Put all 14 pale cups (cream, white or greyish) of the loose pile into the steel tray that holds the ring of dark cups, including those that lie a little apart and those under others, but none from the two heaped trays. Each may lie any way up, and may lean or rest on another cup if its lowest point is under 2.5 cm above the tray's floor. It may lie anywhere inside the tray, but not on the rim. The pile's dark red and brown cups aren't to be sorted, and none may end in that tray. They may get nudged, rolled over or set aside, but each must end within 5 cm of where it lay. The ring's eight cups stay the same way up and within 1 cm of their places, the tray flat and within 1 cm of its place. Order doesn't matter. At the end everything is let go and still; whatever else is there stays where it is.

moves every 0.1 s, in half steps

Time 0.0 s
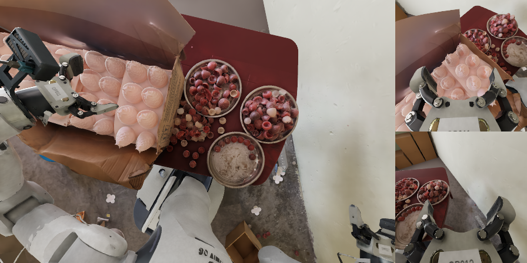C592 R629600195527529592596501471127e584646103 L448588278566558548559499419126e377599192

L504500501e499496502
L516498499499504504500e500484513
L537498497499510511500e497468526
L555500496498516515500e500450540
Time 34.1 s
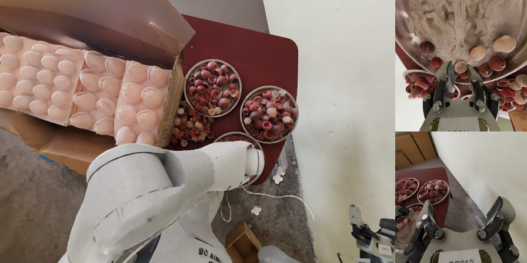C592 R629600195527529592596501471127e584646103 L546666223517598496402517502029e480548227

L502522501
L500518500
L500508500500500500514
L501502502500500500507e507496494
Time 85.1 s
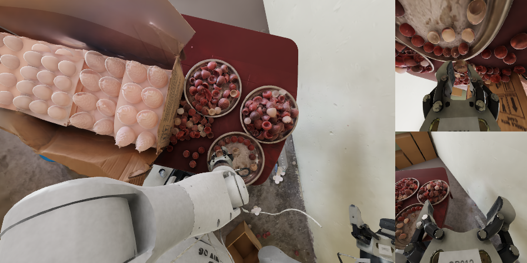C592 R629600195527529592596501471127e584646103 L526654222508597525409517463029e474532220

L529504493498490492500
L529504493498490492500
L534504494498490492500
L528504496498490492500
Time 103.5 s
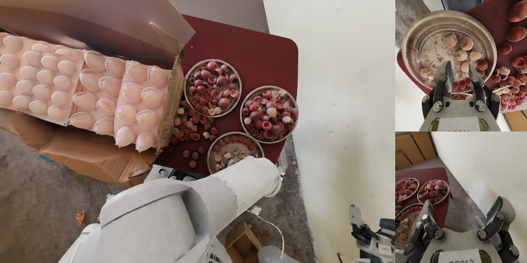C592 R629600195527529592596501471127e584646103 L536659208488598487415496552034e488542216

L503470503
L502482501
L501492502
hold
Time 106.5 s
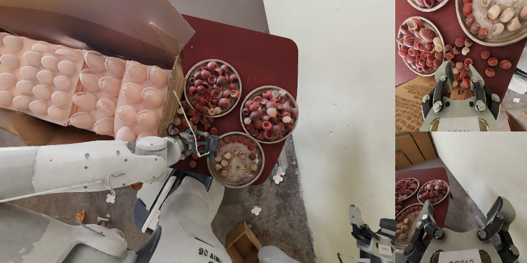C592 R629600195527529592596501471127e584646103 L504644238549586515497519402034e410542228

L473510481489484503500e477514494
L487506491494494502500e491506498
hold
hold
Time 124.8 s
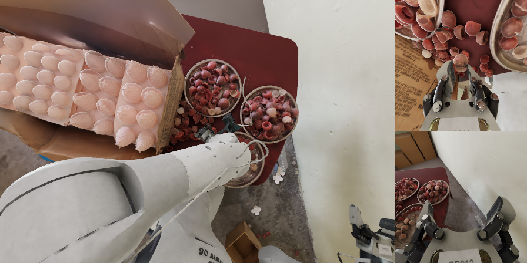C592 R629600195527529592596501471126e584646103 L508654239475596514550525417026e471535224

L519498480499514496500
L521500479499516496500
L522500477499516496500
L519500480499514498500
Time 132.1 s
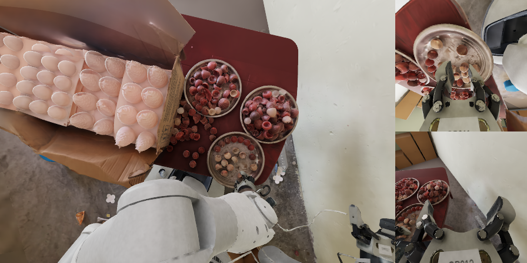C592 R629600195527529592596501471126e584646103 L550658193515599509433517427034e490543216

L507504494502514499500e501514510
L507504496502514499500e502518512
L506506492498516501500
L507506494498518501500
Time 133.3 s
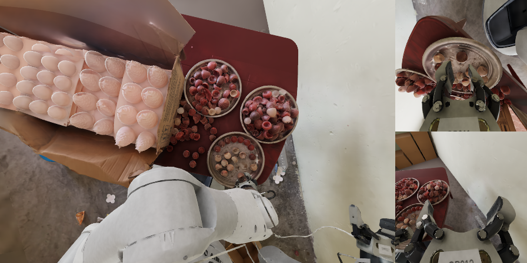C592 R629600195527529592596501471126e584646103 L553661191516599505413517453034e491548218

hold
hold
L501508502
L502516501
L502518499
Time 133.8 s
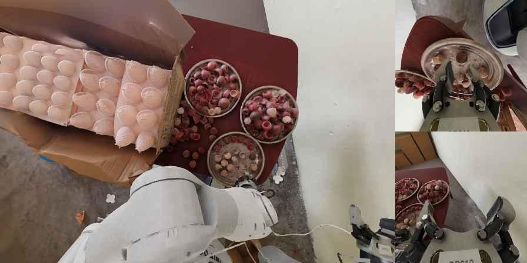C592 R629600195527529592596501471126e584646103 L553663191516599505413516453034e491549218

L502516499
L502514501
L502512501
L502510501
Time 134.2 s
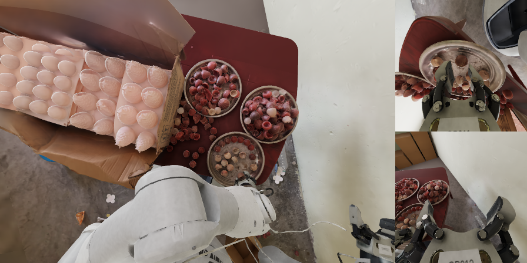C592 R629600195527529592596501471126e584646103 L553665191516599505413516453034e493551218

L502510501
L502510501
L502510499
L502510499
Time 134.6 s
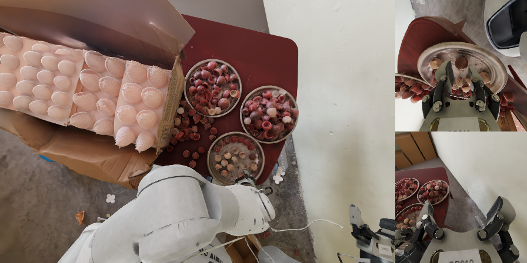C592 R629600195527529592596501471126e584646103 L554667191516599505413516453034e493552218

L502512501
L502512501
L502510501
L502510499
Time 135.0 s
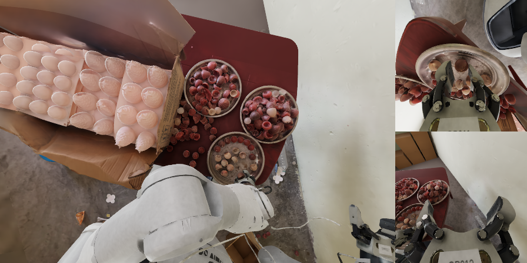C592 R629600195527529592596501471126e584646103 L554669191516599505413516453034e494554217

L502510501
L500508500
hold
hold
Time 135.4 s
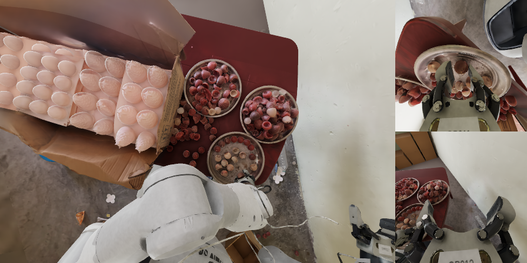C592 R629600195527529592596501471126e584646103 L554670191516599505413516453034e495555217

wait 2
L500500500500500500494
L500500500500500500494
L500500500500500500488
L500500500500500500488
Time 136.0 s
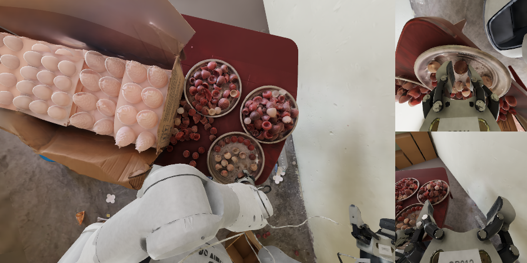C592 R629600195527529592596501471126e584646103 L554671191516599505413516453030e495555217

L500500500500500500488
L500500500500500500504
hold
L500488500
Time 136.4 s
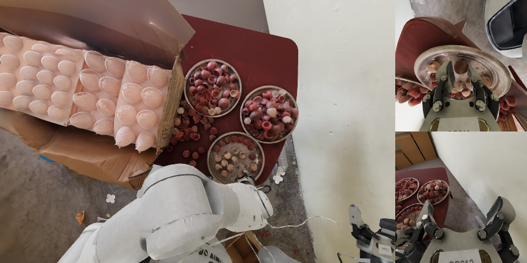C592 R629600195527529592596501471126e584646103 L554670191516599505413516453030e494554217

L498476501
L498466499
L498466499
L498468499
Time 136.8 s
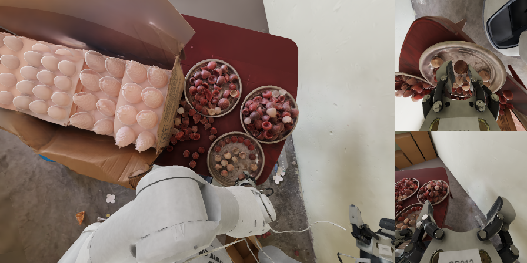C592 R629600195527529592596501471126e584646103 L554666191516599505413516453030e493551218

L498468499
L499478498
L500490500
hold
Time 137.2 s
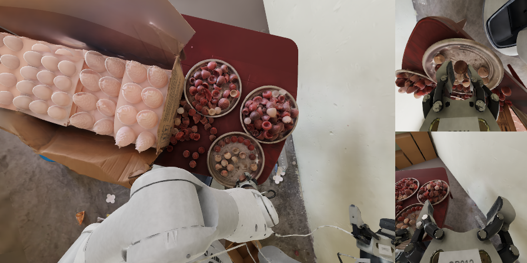C592 R629600195527529592596501471126e584646103 L554662191516599505413517453030e491549218

hold
L490496509500494500500
L482496518499490498500
L480496523499488498500
L481496520500488500500
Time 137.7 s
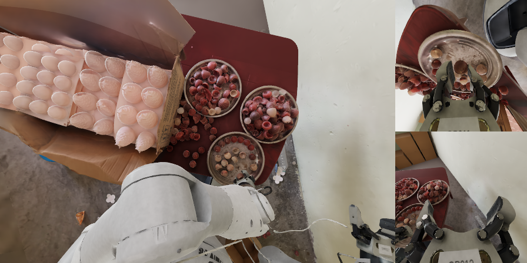C592 R629600195527529592596501471126e584646103 L551661194516598506417517447030e488548220

L481496520500488500500
L480496523498488501500
L478496523498488501500
L482496522499488498500
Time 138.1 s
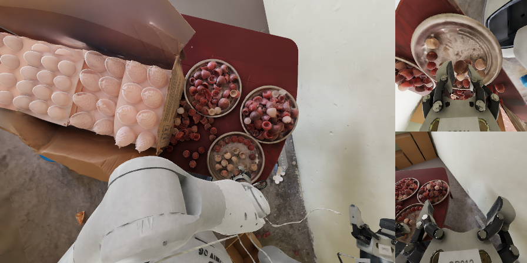C592 R629600195527529592596501471126e584646103 L547660198516598506422517440030e485546223

L481498520500488500500
L479498521500488500500
L480496523499488498500
L481496520498490501500
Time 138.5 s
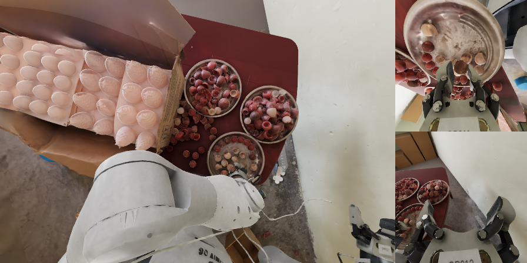C592 R629600195527529592596501471126e584646103 L543660202516598507427517434030e481545225

L481496520498490501500
L480496523500488500500
L478496523499486498500
L481498520499488498500
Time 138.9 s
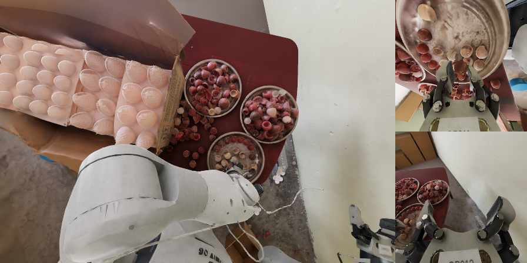C592 R629600195527529592596501471126e584646103 L539659206516598508432517428030e477544227

L481498520498488501500
L479496521498488501500
L478496523500488500500
L480498518500490500500
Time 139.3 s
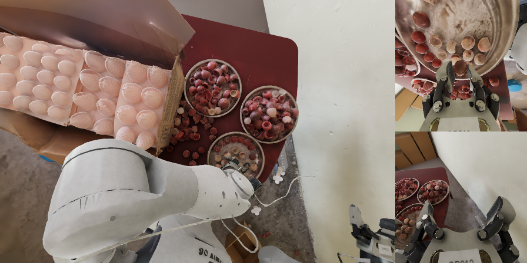C592 R629600195527529592596501471126e584646103 L536659209516598508438516424030e473544229

L481498520500490500500
L480496523499488498500
L478496523498486499500
L480496518498488501500
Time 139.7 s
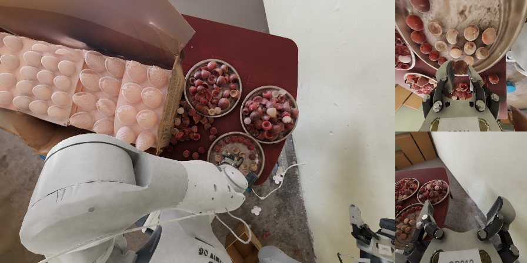C592 R629600195527529592596501471126e584646103 L532658213516598509444516419030e469543231

L481496520500488500500
L479498521500488500500
L478498523498488499500
L481498520498488499500
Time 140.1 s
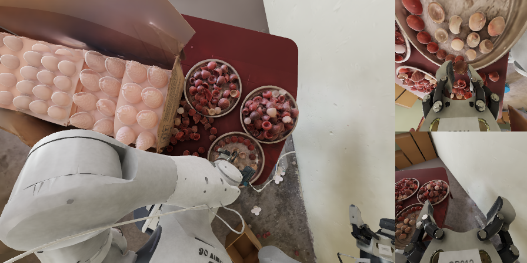C592 R629600195527529592596501471126e584646103 L528658218515598509452515414030e464542232

L481496520500488500500
L479496521500488500500
L478496523500488500500
L481498520500488500500
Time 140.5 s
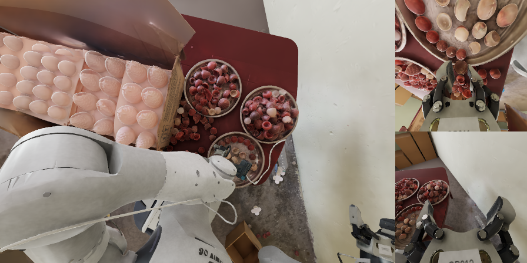C592 R629600195527529592596501471126e584646103 L525657221515598510458515411030e460542233

L481498520499488498500
L479498521498488499500
L477498522498488501500
L480498518500488500500
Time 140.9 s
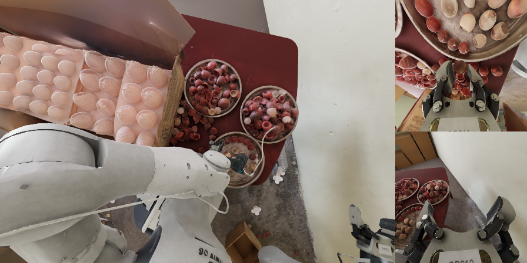C592 R629600195527529592596501471126e584646103 L520657226514598510466515407030e455542235

L481498520500488500500
L479498521498488499500
L478498523498488499500
L480498518498488501500e483494499
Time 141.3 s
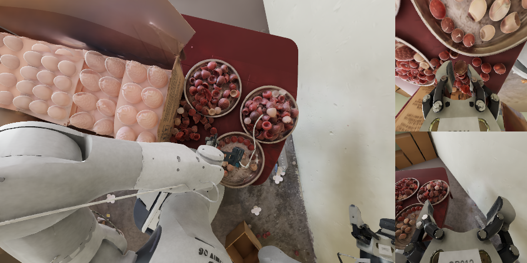C592 R629600195527529592596501471126e584646103 L517657230514598511473514405030e451542235

L480498518500488500500e485492498
L482498522500488500500
L478498523499488498500
L481498520499488498500
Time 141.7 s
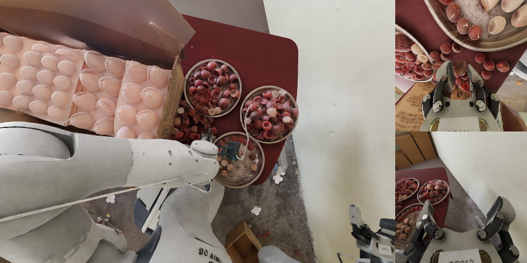C592 R629600195527529592596501471126e584646103 L513657233514598511481514403030e447541235

L481498520500488500500
L481498520498488501500
L478498523498488499500
L482500522499488498500
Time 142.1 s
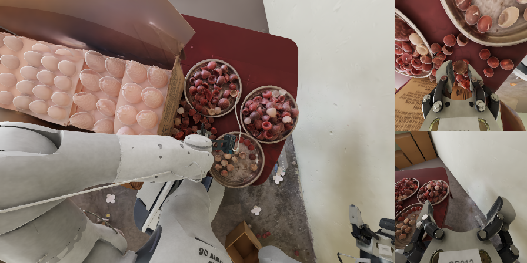C592 R629600195527529592596501471126e584646103 L509656238513598511490513401030e443541236

L481500520500488500500
L481500520500488500500
L478500523499488498500
L482500522498488499500
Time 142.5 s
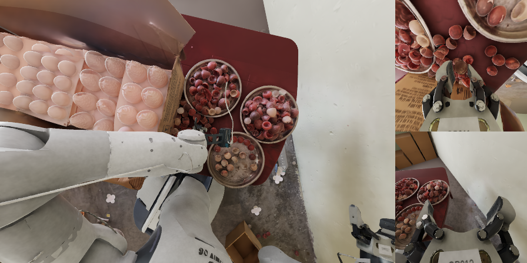C592 R629600195527529592596501471126e584646103 L505657242513598512497512401030e439542236

L482500522498488501500
L480502523500488500500
L478504523499486498500
L481502520499488498500
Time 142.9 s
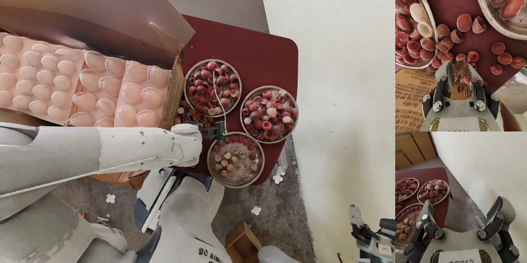C592 R629600195527529592596501471126e584646103 L502657245512599512505511401030e435542236

L483504520500488500500
L482508522500488500500
L480510523498486499500
L481510520498488499500
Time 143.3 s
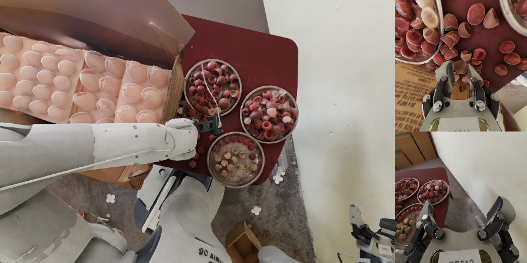C592 R629600195527529592596501471126e584646103 L498659250512599512514511402030e432544236

L484514517500494500500
L488522514
L487524512
L486522510
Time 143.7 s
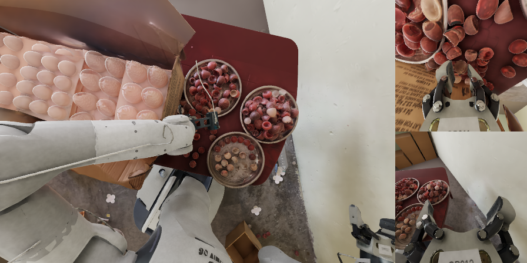C592 R629600195527529592596501471126e584646103 L495662252511599513515511402030e432546237

L492522507
L495522504
L498516501
L499508502500498500514
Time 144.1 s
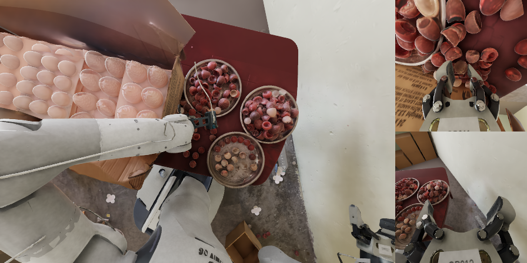C592 R629600195527529592596501471126e584646103 L495666253511599512515511402032e432547238

L499502502500500500507
hold
hold
hold
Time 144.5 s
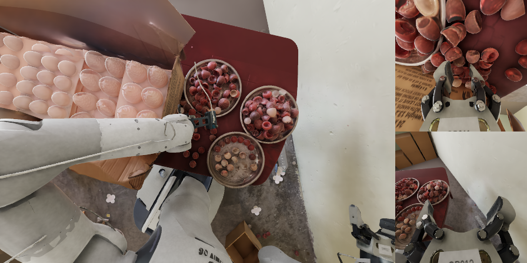C592 R629600195527529592596501471126e584646103 L495666253511599512515511402038e432548238

hold
hold
L500488500
L499476498
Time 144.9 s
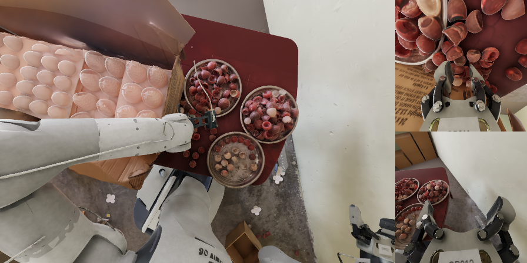C592 R629600195527529592596501471126e584646103 L494665253511599513515511402038e432547238

L499470496
L499470496
L499470496
L499472496
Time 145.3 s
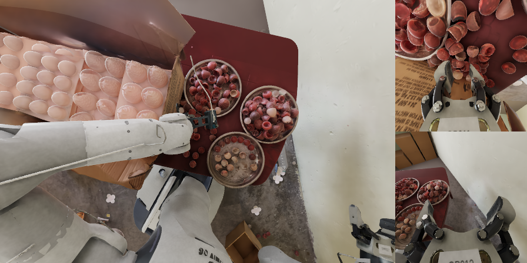C592 R629600195527529592596501471126e584646103 L494659253511599513515511402038e429544236

L501484496
L501494496
L501500496
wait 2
L492498507504506507491
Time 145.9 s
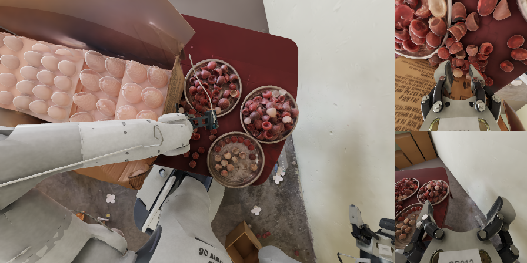C592 R629600195527529592596501471126e584646103 L494657253511599513514511402036e428543235

L486496515510512512491
L486494517512514511494
L486496515510514514500
L487498512510514514500
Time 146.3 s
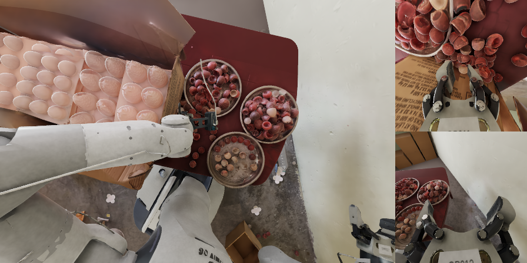C592 R629600195527529592596501471126e584646103 L491656256504598520504519402029e432541234

L488498514510514514500
L492498507507508508500
L493500506507508508500
L491500511509512510500
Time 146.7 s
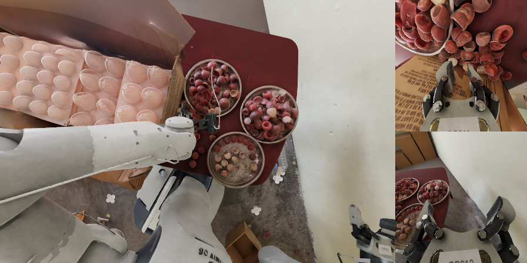C592 R629600195527529592596501471126e584646103 L489656258499597524497524403029e435539234

L491500511509512510500
L492500507507510508500
L493502506507510510500
L492502507509510510500
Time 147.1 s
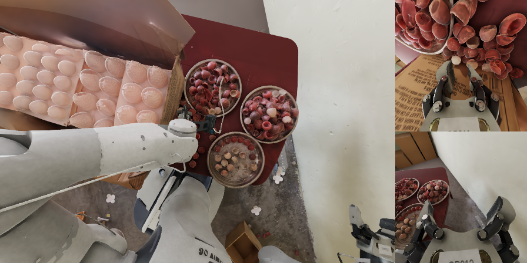C592 R629600195527529592596501471126e584646103 L488656260495595531486530406029e439538234

L493502506509512510500
L491504505507512510500
L493504506508512512500
L492506507510512514500
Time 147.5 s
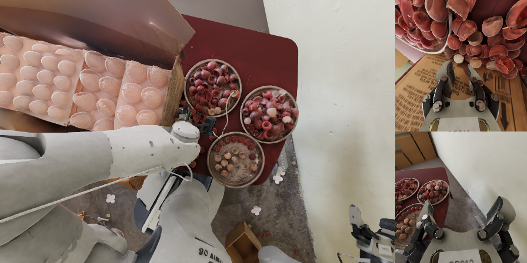C592 R629600195527529592596501471126e584646103 L487656261491592538476535409029e443537233

L494506508510512512500
L495506504507510508500
L495506504507510510500
L495508504510512514500
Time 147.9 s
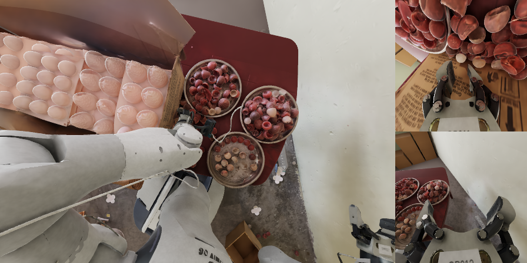C592 R629600195527529592596501471126e584646103 L486657263487589544467538414029e448537233

L495508504510514514500
L496506501505510509500
L498504499
hold
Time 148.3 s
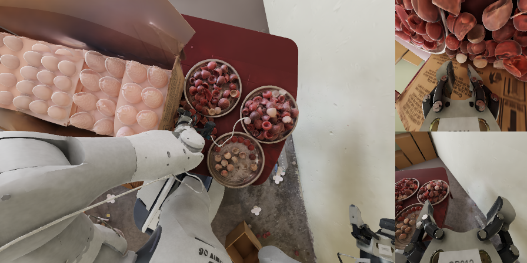C592 R629600195527529592596501471126e584646103 L485658263485587548460539417029e452537232

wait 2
L499508502
L498512507
L497514509
L497514509
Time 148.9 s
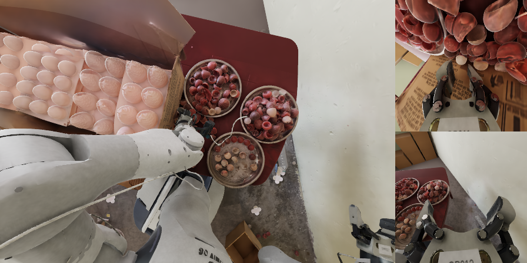C592 R629600195527529592596501471126e584646103 L485660264485586548460539417029e453538233

L498512507
L500512506
L500510506
L497510505
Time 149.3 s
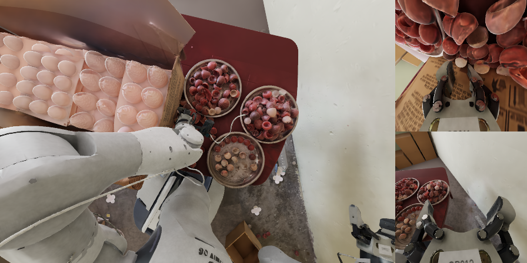C592 R629600195527529592596501471126e584646103 L484662265485586548460539417029e453540234

L497508505
L499508504
L500508506
L500510506
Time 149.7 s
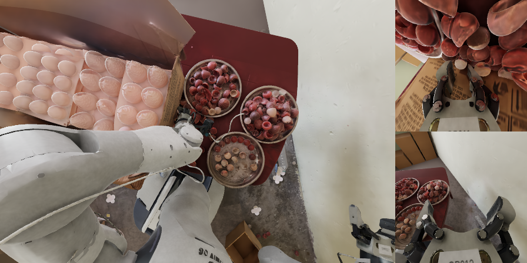C592 R629600195527529592596501471126e584646103 L484664266485586548460539417029e454541235

L498510507
L500510506
L500508506
L499508504
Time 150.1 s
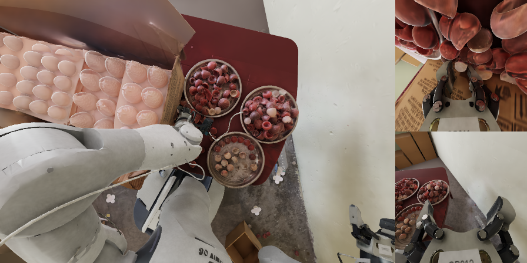C592 R629600195527529592596501471126e584646103 L484666267485586548460539417029e454543235

L499506504
L499506502
L498504501
L498504501
L498504501
L498502501
L498502501
L498502501
L498502501
L498502501
L498504499
L498502499
L498502501
L498502501
L498502501500500500494
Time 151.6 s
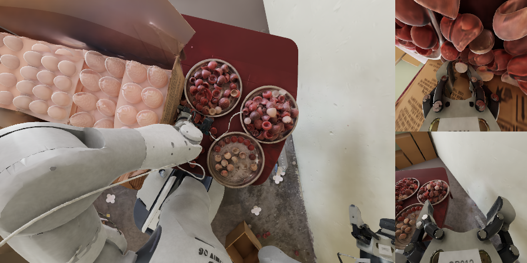C592 R629600195527529592596501471126e584646103 L484666268485586548460539417028e455543235

L498502501500500500494
L498502501500500500488
L498502501500498500488
L498502501500498500494
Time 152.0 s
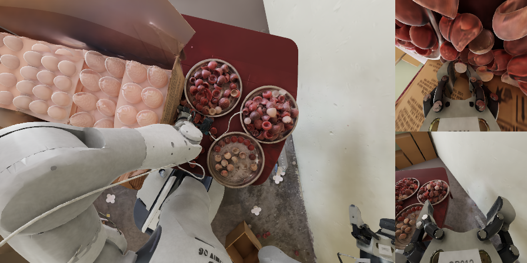C592 R629600195527529592596501471126e584646103 L484666268485586548460539417026e455543236

L498502501500500500494
L501490496500500500494
L502478493500500500504
L505470490
